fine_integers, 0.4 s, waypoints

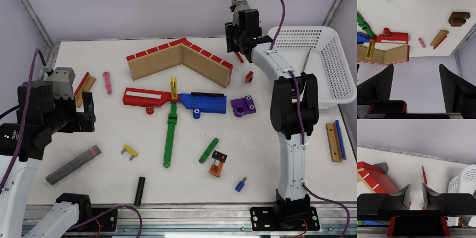R 604 -193 125, 82 13 -56, 17 -98 3, 34. L 226 285 249, 75 -7 -66, 9 100 0, 88. Camera -177 -14 929, 50 3 -87, 0 -100 -3
60395,-19320,12453,-27147,-2572,-14479,3422,22599,28454,24876,994,22847,-509,8761

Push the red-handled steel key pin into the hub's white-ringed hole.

59932,-23044,9866,-27027,-4820,-12669,3296,22598,28456,24873,985,22864,-510,8820
